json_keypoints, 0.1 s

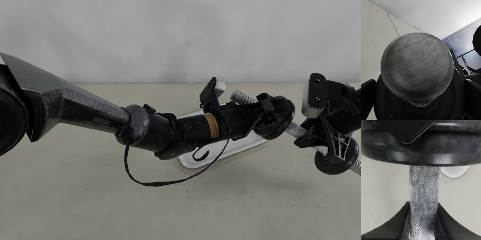R 322 -261 123, 31 32 -89, 91 -37 18, 24. L 346 -184 164, 38 -92 -11, -46 -29 84, 94. Camera 13 -10 446, 75 2 -66, 1 -100 -2
{"right": {"points": [284.9, -300.1, 230.5, 302.5, -253.1, 119.3, 342.3, -269.5, 127.3]}, "left": {"points": [300.4, -74.1, 177.6, 319.7, -200.8, 212.0, 371.9, -167.9, 116.7]}}

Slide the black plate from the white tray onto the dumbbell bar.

{"right": {"points": [284.7, -300.6, 231.4, 313.4, -257.6, 122.6, 331.6, -265.0, 126.3]}, "left": {"points": [300.4, -74.0, 176.7, 318.3, -202.0, 212.8, 373.2, -166.4, 112.2]}}
